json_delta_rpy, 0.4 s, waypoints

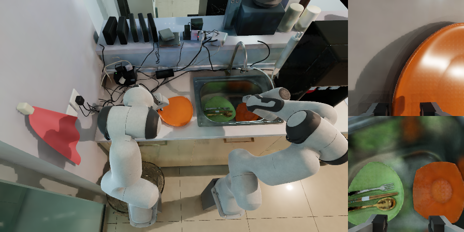R 487 -504 68, 40 14 -91, -20 -95 -23, 40. L 524 122 30, 3 -40 -91, 7 -91 40, 28. Camera -143 48 1095, 50 -2 -87, -9 -100 -2

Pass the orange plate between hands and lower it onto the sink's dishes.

{"right": {"position": {"x": -2.3, "y": 2.3, "z": 0.8}, "rotation": {"roll": -0.1, "pitch": 0.5, "yaw": 1.7}, "grip": 0.52}, "left": {"position": {"x": -0.5, "y": -5.3, "z": -12.0}, "rotation": {"roll": 0.0, "pitch": 0.1, "yaw": 0.0}}}
